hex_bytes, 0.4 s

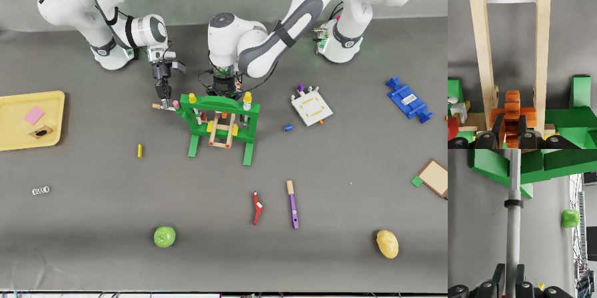R -283 995 532, 9 42 -90, -9 -90 -43, 12. L -33 921 486, -2 97 -23, 99 -2 -15, 15. Camera 1061, -4 95 32, 100 4 0

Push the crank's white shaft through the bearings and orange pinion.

87D7DD83680E808802FFF7FC8027FF800800800FFF
